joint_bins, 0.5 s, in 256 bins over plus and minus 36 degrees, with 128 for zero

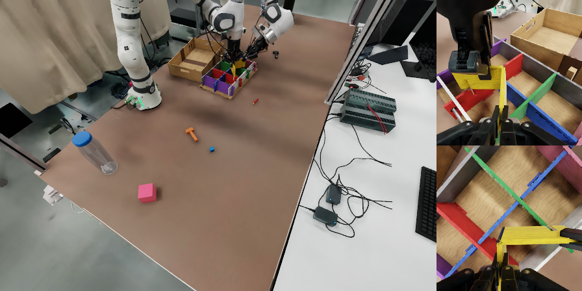R joints 45 15 5 -124 -2 138 -79, 361 -99 131, -1 -1 -100, 76 65 -1, 7. L joints -21 44 -22 -89 -37 113 121, 402 -18 140, -58 -49 -64, -65 76 0, 6. Camera 852 -1152 858, -30 50 -81, 88 48 -2

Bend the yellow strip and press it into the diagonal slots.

127 128 129 129 129 125 127 0 127 129 128 130 129 126 126 1
